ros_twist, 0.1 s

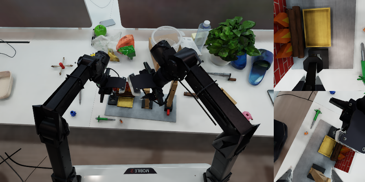R 300 -10 271, -1 60 -80, 94 29 20, 45. L 389 134 118, 3 -21 -98, -99 16 -7, 12. Camera -20 -14 863, 48 3 -88, -2 -100 -4

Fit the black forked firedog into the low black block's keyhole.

right_twist: {linear: {x: 0.000, y: 0.000, z: 0.000}, angular: {x: 0.00, y: 0.00, z: 0.00}}
right_gripper: {position: 0.046}
left_twist: {linear: {x: 0.003, y: 0.005, z: -0.032}, angular: {x: 0.01, y: 0.03, z: -0.01}}
left_gripper: {position: 0.000}
